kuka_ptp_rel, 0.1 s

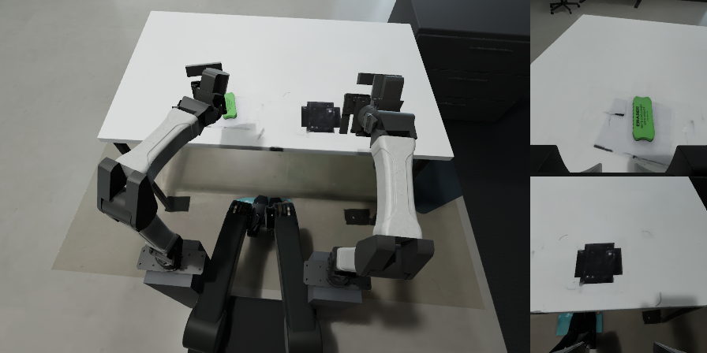R joints -1 76 87 -52 1 -1, 338 -257 228, 75 -3 -66, -1 -100 2, 73. L joints -20 89 79 -26 -31 -20, 425 174 175, 83 25 -50, 29 -96 -1, 35. Camera -199 -32 852, 50 2 -87, 8 -100 2

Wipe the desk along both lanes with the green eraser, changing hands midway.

L: PTP_REL {A1 -1.23, A2 2.89, A3 0.90, A4 1.50, A5 -3.11, A6 -1.49}
L: GRIP(31.2)
